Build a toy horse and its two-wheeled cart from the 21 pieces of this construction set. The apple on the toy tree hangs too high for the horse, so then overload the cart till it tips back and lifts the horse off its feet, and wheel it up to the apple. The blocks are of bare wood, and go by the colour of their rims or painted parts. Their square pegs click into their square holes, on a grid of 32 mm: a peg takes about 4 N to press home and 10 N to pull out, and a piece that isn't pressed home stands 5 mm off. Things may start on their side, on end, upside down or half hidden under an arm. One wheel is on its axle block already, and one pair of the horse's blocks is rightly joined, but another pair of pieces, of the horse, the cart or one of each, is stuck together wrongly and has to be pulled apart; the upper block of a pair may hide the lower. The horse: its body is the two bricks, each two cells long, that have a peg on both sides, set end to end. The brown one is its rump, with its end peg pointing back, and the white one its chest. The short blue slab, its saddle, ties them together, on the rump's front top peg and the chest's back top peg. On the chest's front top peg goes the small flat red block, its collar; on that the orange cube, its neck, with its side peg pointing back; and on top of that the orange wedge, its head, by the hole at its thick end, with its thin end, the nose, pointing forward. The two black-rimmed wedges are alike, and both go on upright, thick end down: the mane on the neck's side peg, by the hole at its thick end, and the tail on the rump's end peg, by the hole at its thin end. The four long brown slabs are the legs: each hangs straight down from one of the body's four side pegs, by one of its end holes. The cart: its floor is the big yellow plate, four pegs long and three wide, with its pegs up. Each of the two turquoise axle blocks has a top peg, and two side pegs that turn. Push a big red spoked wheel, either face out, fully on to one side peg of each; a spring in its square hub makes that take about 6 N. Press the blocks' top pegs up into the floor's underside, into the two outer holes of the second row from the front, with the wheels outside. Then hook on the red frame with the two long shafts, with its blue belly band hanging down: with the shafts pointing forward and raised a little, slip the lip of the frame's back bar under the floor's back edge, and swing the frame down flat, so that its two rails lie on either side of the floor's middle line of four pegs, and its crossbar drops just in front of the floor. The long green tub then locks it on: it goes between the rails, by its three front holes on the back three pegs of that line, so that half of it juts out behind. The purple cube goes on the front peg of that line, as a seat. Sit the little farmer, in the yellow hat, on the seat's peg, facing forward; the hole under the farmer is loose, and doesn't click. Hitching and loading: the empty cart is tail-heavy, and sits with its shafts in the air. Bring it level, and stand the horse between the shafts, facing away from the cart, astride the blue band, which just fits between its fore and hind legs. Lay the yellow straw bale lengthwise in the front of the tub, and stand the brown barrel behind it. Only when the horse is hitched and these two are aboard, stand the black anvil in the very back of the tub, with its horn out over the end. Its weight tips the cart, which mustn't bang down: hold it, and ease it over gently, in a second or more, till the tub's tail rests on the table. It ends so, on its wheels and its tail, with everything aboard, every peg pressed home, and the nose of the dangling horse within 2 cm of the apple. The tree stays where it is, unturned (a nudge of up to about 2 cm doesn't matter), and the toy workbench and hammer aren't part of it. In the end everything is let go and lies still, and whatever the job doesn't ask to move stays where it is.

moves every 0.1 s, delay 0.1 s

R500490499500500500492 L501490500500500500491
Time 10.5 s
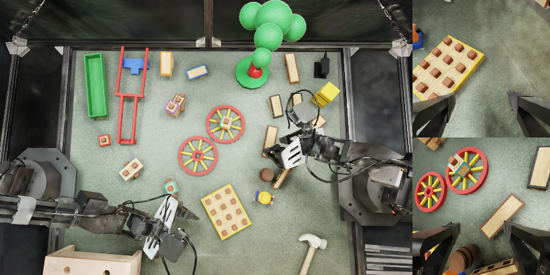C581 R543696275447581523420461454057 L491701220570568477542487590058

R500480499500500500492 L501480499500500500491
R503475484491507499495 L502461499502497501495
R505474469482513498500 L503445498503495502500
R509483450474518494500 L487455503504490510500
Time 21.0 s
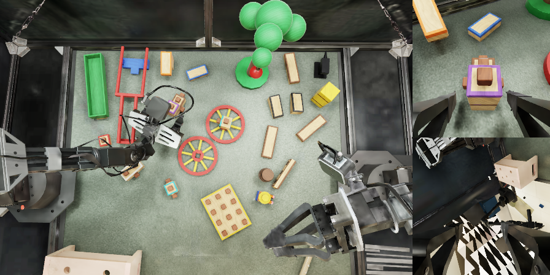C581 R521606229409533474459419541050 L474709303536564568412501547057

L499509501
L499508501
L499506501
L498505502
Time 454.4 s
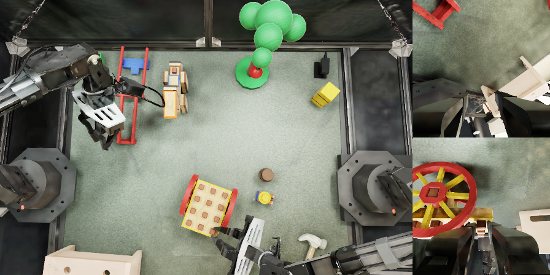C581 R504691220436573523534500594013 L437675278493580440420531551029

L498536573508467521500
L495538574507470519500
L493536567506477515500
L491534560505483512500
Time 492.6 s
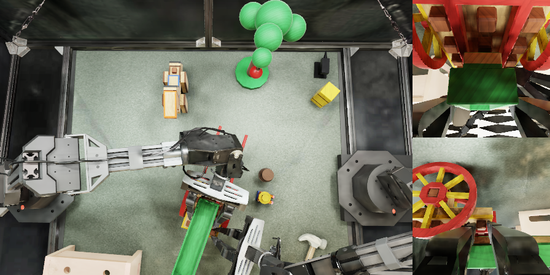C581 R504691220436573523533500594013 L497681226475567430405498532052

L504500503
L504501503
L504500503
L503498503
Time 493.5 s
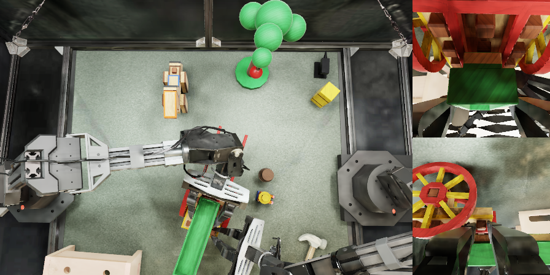C581 R504691220436573523533500594013 L497682227475567430405498531052

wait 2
L500500500
L500502500
L500503500
L500504500
L499505500
L499507500
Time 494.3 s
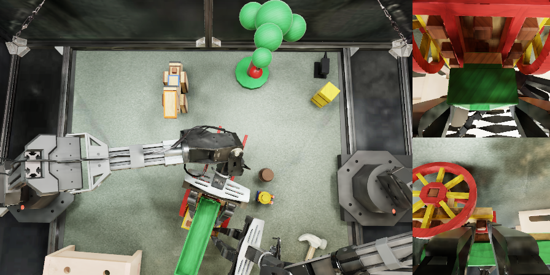C581 R504691220436573523533500594013 L498682227476567430405499531052

L499506500
L498508500
L498510501
L497512501502500502490
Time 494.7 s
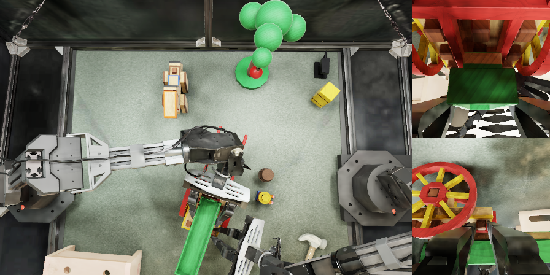C581 R504691220436573523533500594013 L498682227477567429405500531052

L497514502502499503490
L497516503502499503490
L497516503502500503490
L497519503503500503490
L497521504503499503490
L500500500500500500490
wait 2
L499502500
L500498500
L499493500
L499493500
L500491500
L500492500
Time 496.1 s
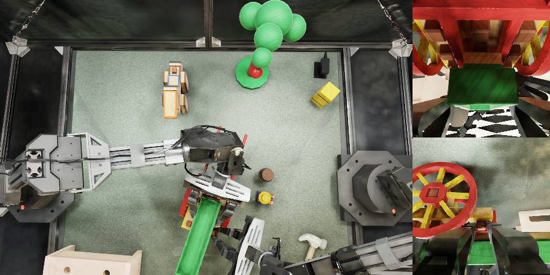C581 R504691220436573523533500594013 L498682228477567429405500531052

L499493500
L499494500
L499494500
L499494499
L499494499
L499495500
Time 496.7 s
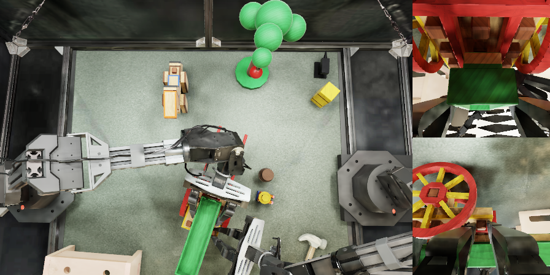C581 R504691220436573523533500594013 L498682228476567430405499531052

L500495500
L500497500
hold
hold
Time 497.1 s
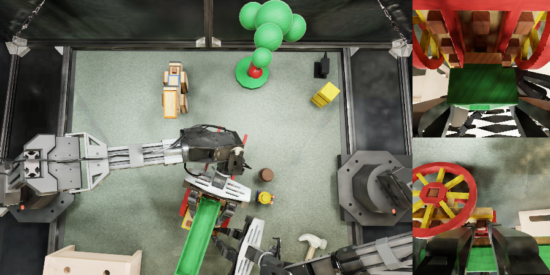C581 R504691220436573523533500594013 L498680228477567430405500531052

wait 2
L499499498
L498499498501500501490
L498501498
L498504498
L498505498
L498507498
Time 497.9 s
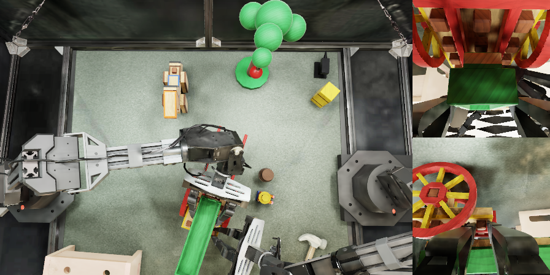C581 R504691220436573523533500594013 L498680228477568430405499530052

L498506498
L498505498
L497505498
L498505498
L498506498
L498504498
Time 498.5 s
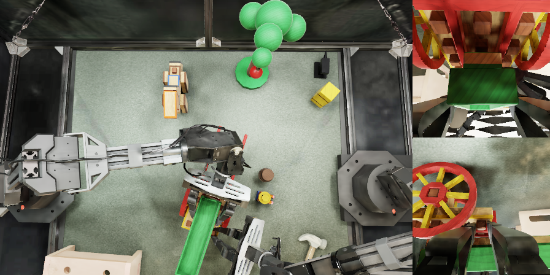C581 R504691220436573523533500594013 L498681228477568430405499530052

L498504498
L499503497
L500502499
L500502499
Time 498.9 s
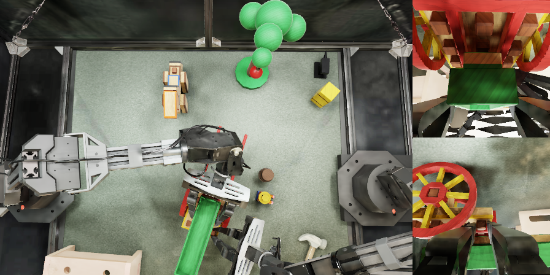C581 R504691220436573523533500594013 L498681227477568430405499531052

hold
hold
hold
hold
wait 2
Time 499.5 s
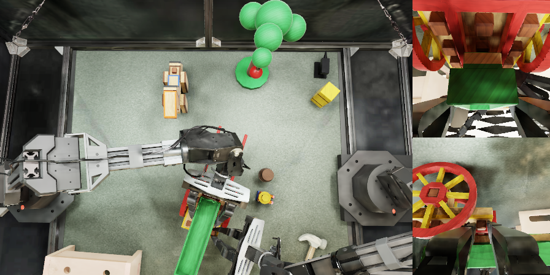C581 R504691220436573523533500594013 L498681227476568430405498531052

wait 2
L500501499
L500503500
L500503500
L499504500
L499505501
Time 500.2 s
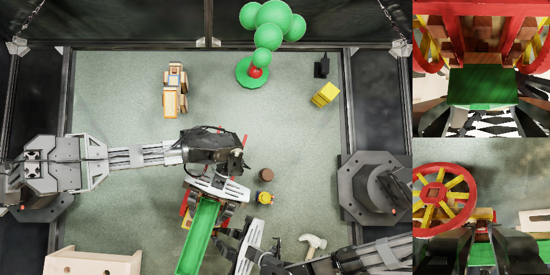C581 R504691220436573523533500594013 L498682227477568430405499531052

L499506500
L498506500
L498507500
L499507501
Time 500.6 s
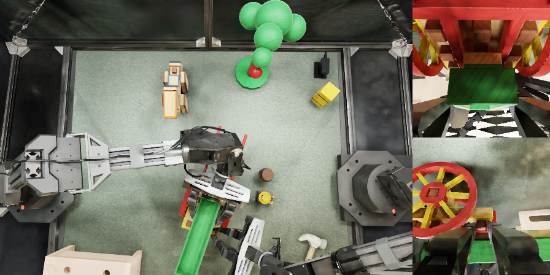C581 R504691220436573523533500594013 L498683227476568430405499531052

L499507501
L499509501
L499511501
L499513503501499501490
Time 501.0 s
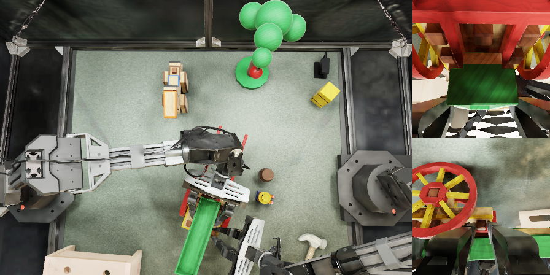C581 R504691220436573523533500594013 L498684227476568430405499531052

L499514503
L499512503
L499515505502499502490
L498517505503500502490
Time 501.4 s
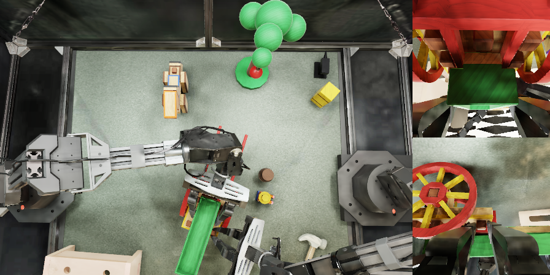C581 R504691220436573523533500594013 L498685227477567430405499531052

L499517505503500502490
L500500500500500500490
L500500500
hold
L500503500
L500505503502499500490
L499508504502498500490
L500510505502498501490
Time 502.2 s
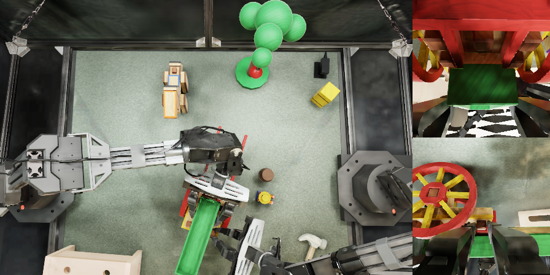C581 R504691220436573523533500594013 L498684227477567429405500531052

L499512505503498501490
L499514506503498502490
L499516506503498502490
L499519507504499502490
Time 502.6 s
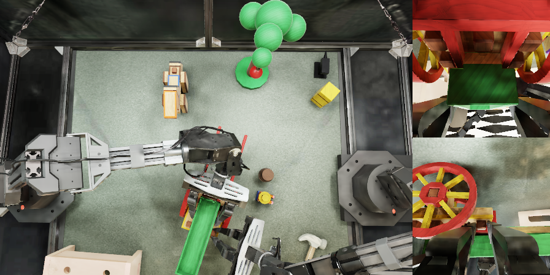C581 R504691220436573523533500594013 L498685227477567429405500530052

L499521508504499502490
L499522509504498503490
L498524509504498503490
L498523509504498503490
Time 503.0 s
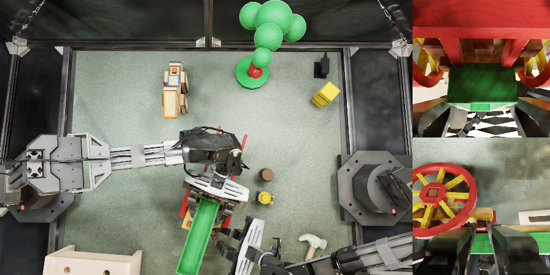C581 R504691220436573523533499594013 L498686227477568430405500530052

L499525510505498503490
L498527510505498504490
L499528511506498504490
L498531512506498504490
L498534513507498504490
L497536513507498505490
L500500500500500500490
L500500500
L500504501
L500504502
L500505502501499501514
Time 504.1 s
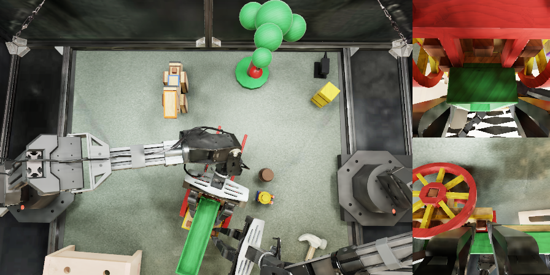C581 R504691220436573523533500594013 L498686227477568430405500530052

L500505502501499501507
L500505502501499501506
L499502501
R500500498
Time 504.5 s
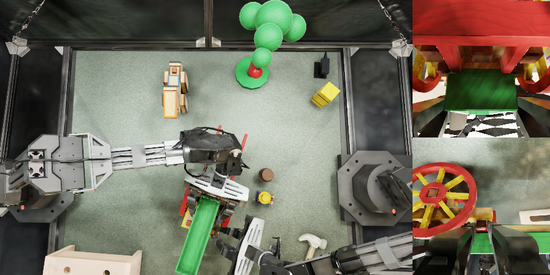C581 R504691220436573523534500594013 L498687228477568431405499530057

R501501498
R500500498
hold
R500500498
R500500498
hold
L500490500
L500481501
L500472502499501498488
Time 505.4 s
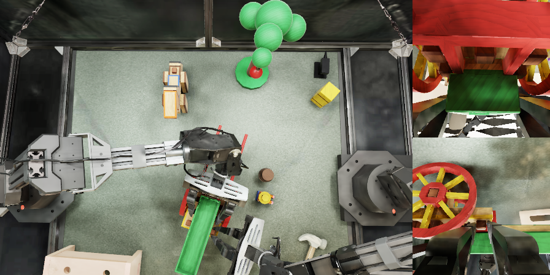C581 R504691220436573523534500594013 L497687228476568430405496530057

L501464504499502495488
R502501499 L495452517498510485492
R503504499 L490440529496517475493
R505508497 L485434541494523466493
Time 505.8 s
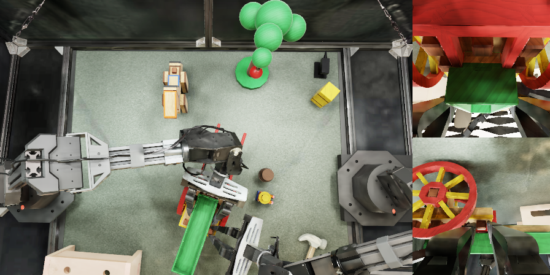C581 R501686223433571524535501594014 L495681230474568432408504539052

R509515492500498496490 L481433549494527461504
R513520485499497495490 L478432554494528458490
R516523477499495494490 L475427559495529456490
R519524470499492494490 L472421562496531453492
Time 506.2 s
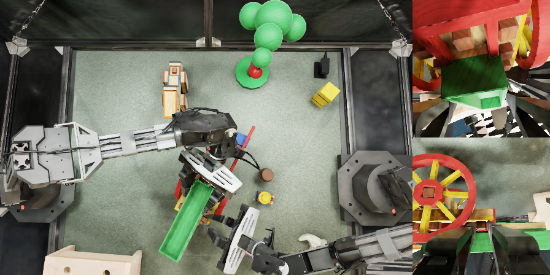C581 R499685230434569529541502591014 L493679239475569432424530558055

R518522465499491494490 L500500500500500500491
R517520472500492495490 L500500500500500500490
R518521467499492494490 L501499497
R516518473499493495490 L500495505499503496490
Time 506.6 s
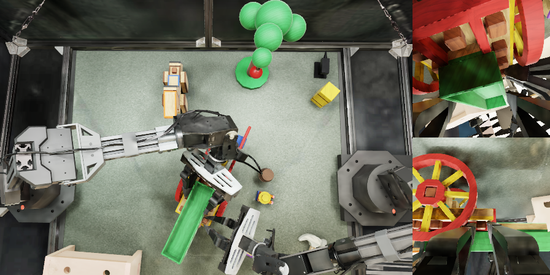C581 R500686227434570527539502592013 L493680237475569432428534561056

R515518476500494495490 L500495507499502497490
R514517476500494495490 L500494505499502498490
R514516476500494496490 L501494505
R514516477500494496490 L501493505
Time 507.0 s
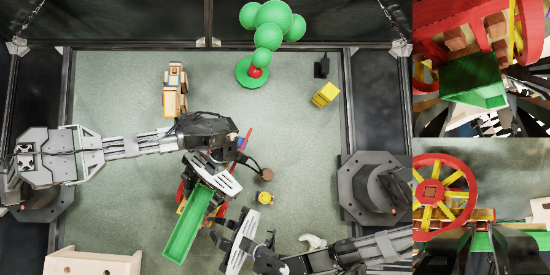C581 R500686227434571527539501592013 L493681236475569432428534561056

R514515477500494496490 L501492505499502497490
R514515477500494496490 L501492505500502497490
R513515477500494496490 L501492506
R513515477500493496490 L502493504500499500490
R513515477500493496490 L503494502501496502490
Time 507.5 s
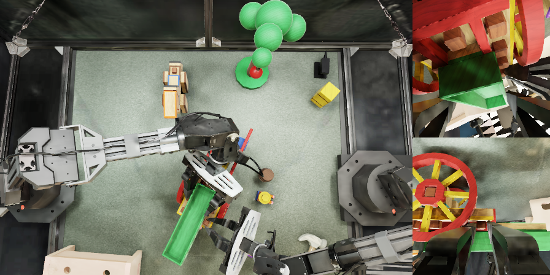C581 R500687226434571526539502592013 L493681236474569432428534561056

R513515479500494496490 L504497500502493505490
R513514480500495496490 L505499500503490507490
R511513481500495497490 L506500499504488509490
R511512483500496497490 L507502499504487510490
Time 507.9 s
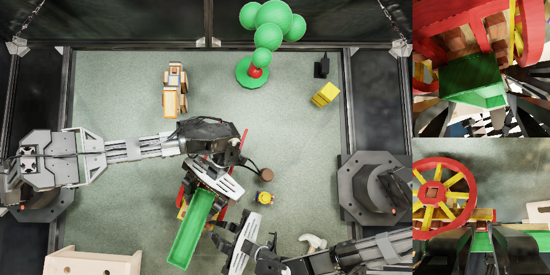C581 R502688224435572525536501593013 L494681233474569432420525555056

R509511486500496497490 L507503499504486510490
R506507490500498498490 L507503501503487510490
R505505493 L505503505502489507490
R503503495 L505503505502491506490
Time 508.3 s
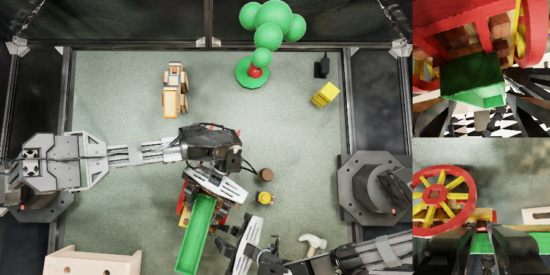C581 R503690222436573524534500594013 L496683229475568431412514545055

R502501497 L505503505503490507490
R501501499 L505504506503490507490
L505505506503490507490
L505507505504490507490
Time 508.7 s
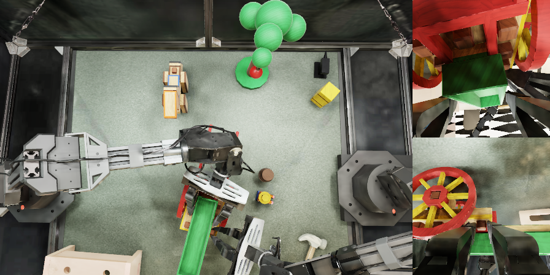C581 R504690220436573523533500594013 L497683228476568430408507539054

L504506506503493505490
R499500502 L503506507502495503490
R499500503 L503506508502496502490
R499501503 L503506509502496502490
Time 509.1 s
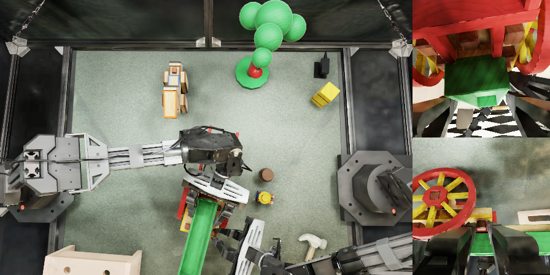C581 R504691220436573523533499595013 L497683227476568430406503535053

R499501503 L503506508502497502490
R499500504 L503506508502497501490
R499500503 L503505508501497501490
R499500503 L503505508501497501490
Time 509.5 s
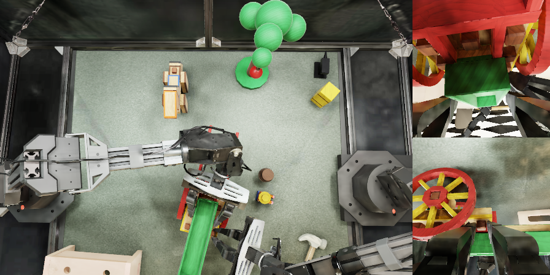C581 R504691220436573523533499595013 L497683227476568430406502534053

R499501503 L503506508502497501490
R499500503 L503506508
R499500503 L503502506501499499490
R499500503 L504498504500501498490
R499500504 L503499504500501498514
R499500504 L504499505501500498506
R499500503 L503499505
R499501504 L504498503
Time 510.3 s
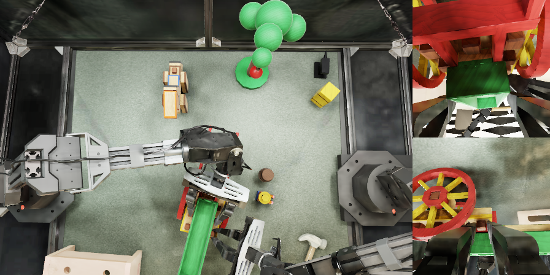C581 R504691219436573522532500595013 L498683229476568431406501534057

R499500503 L503497500
R499500503 L502497499
R499500503 L502497500
R500501503 L501498499
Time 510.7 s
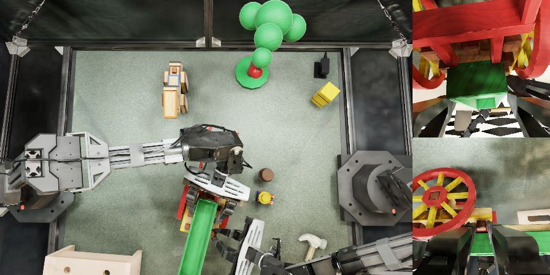C581 R504691220436573522533500595013 L498683229477569431406502534057

L501498500
R500500503
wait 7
L501496501
L502492504500501499500
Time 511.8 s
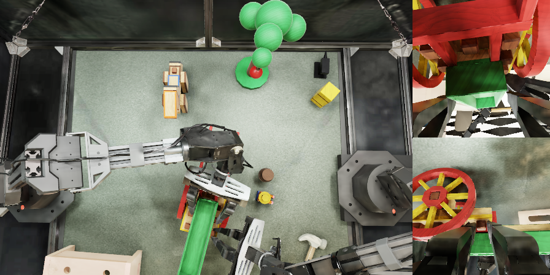C581 R504691220436573523533500594013 L498682229477569431406503534058

L502488506
L502486508
L503483511
R500499497 L502480513
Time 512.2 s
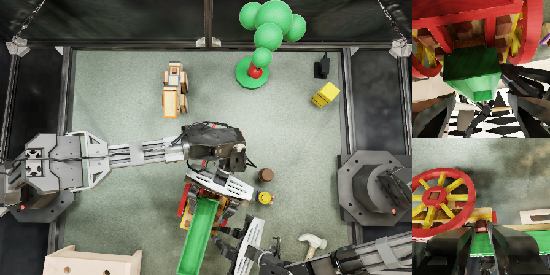C581 R504691221436573523534500594013 L499678230477569431407505536058

R500499497 L502479514
R500500497 L502479515
R500499498 L501482512
L501486510
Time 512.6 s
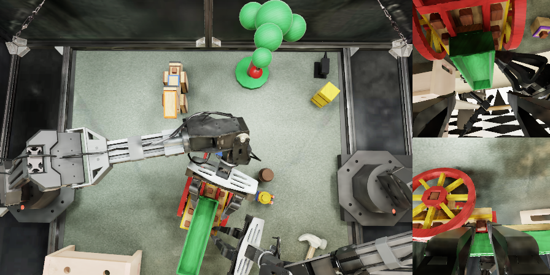C581 R504691221436573523534500594013 L501669234478569431407505535058

L500493507
L499499505
L499501504
L499502503
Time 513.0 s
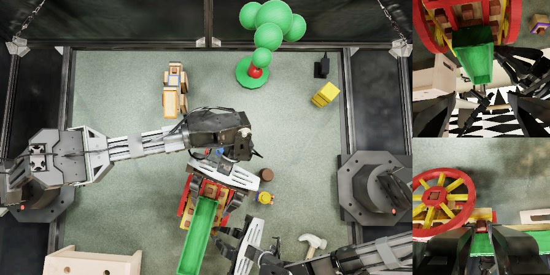C581 R504691221436573523534500594013 L501667235478569431407505536058

L499502503
L499503503
L499503503
L499502502
L499502501
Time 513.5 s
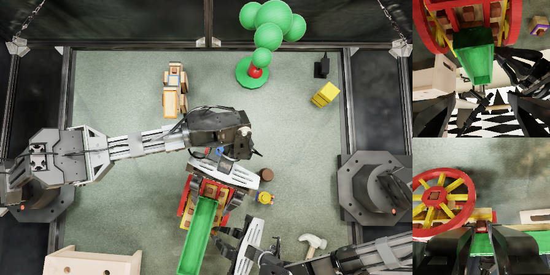C581 R504691221436573523534500594013 L501667236478569431406505535058

hold
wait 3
L499501499501500500460
R499499500 L498503498503500499460
R499500500499500499490 L497505497506500498460
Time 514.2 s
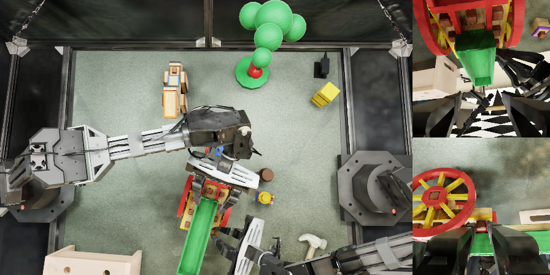C581 R504691220436573523534500594013 L501669236477570432406502534025

R498500499 L496503494509500496475
R497499500499500499490 L495501491512501494490
R496498501498501498490 L494502489514502494500
R495498502498502498490 L493504487515502494500
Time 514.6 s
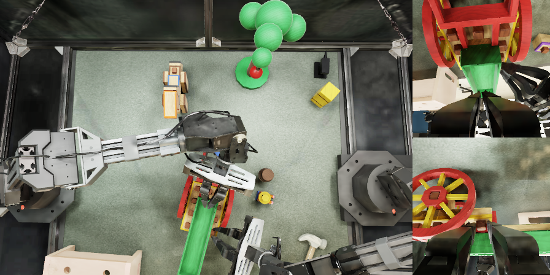C581 R504691220437574522532498595013 L499673236480578441405500533000

R494498502497502499490 L493504487515501493500
R494499502 L496500491511501494500
R494498502498501499490 L497499492510501495500
R494499501 L496500494510500496500
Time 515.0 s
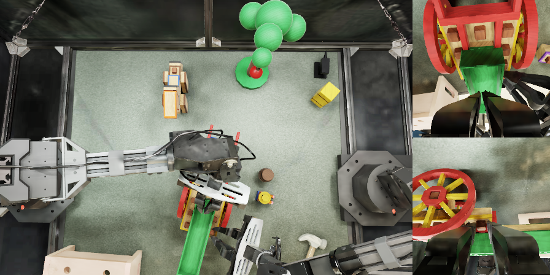C581 R504691220439576521532499595013 L497677234483586453406499533000

R494498501 L496500492510501496500
R494498501 L497501492509501496500
R494499502499501499490 L497500492509501495500
R494498502 L497499493508501496500
